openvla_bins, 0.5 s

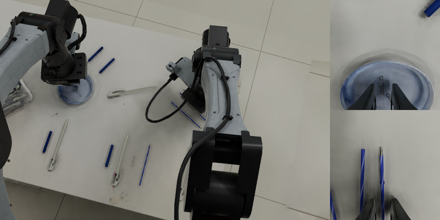R 88 -23 851, -7 27 96, 69 -69 24, 17. L -237 -74 857, 0 32 95, 100 -6 2, 18. Camera 812, 0 -32 -95

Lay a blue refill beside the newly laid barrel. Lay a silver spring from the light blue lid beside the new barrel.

128 128 128 128 128 128 42 128 129 128 128 128 128 46
